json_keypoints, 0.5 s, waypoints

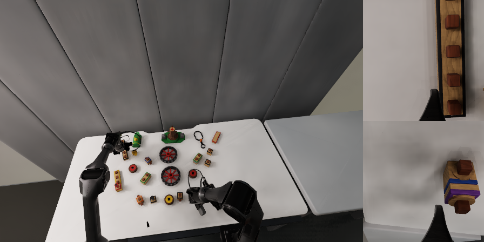R 203 -235 72, 19 -56 -81, 94 33 0, 45. L 533 292 58, 25 7 -97, 27 -96 0, 45. Camera -75 -47 1007, 65 -4 -76, -9 -100 -3
{"right": {"points": [179.8, -168.0, 169.1, 172.4, -245.9, 72.5, 233.6, -224.7, 72.4]}, "left": {"points": [502.5, 283.6, 174.1, 541.4, 260.8, 58.2, 523.6, 323.4, 58.2]}}

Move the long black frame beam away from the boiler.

{"right": {"points": [180.0, -167.8, 169.2, 172.2, -245.9, 72.7, 234.0, -224.4, 72.6]}, "left": {"points": [513.0, 287.2, 130.6, 552.1, 264.4, 14.8, 533.9, 327.4, 14.8]}}
